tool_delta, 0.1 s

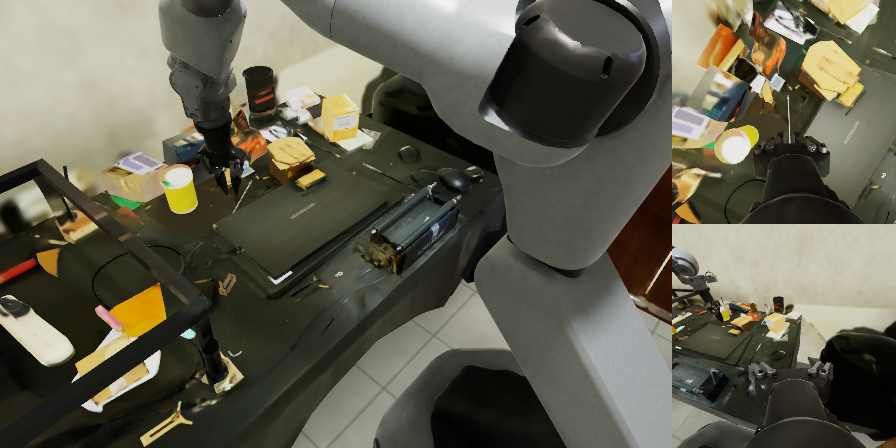R 324 540 973, -73 56 39, 48 1 88, 90. L -221 654 799, 2 99 10, 98 0 -22, 21. Camera 703, 0 68 73, 100 0 0

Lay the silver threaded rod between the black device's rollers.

L501501506500500500499
